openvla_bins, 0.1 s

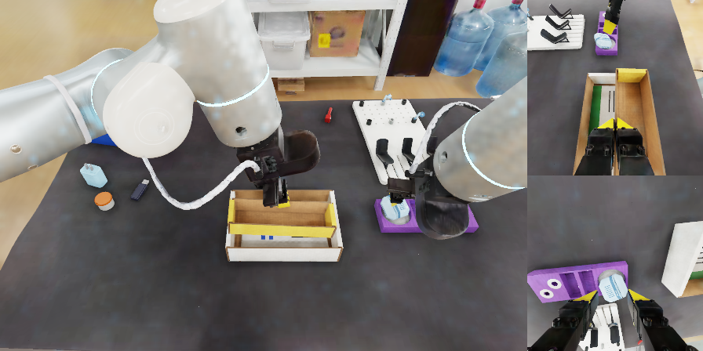R 272 47 648, -4 31 95, -99 -11 0, 43. L 34 49 621, 29 64 71, -1 75 -67, 2. Camera 595, -1 -67 -75

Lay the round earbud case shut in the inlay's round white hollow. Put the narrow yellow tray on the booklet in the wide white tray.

128 130 129 129 129 125 127 128 128 128 128 128 128 0
